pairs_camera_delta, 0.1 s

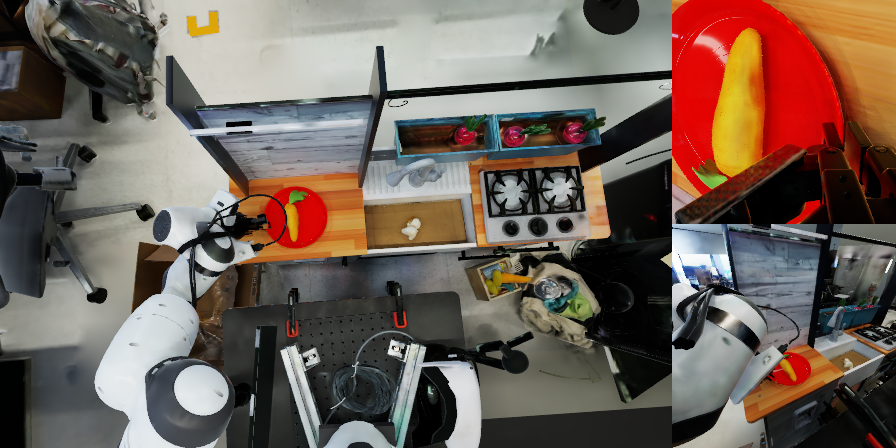R -204 5 1105, 47 0 89, -84 31 44, 10. Camera 1118, 0 -14 -99

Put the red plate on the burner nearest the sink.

position x=+0 y=+0 z=-2 grip=-9
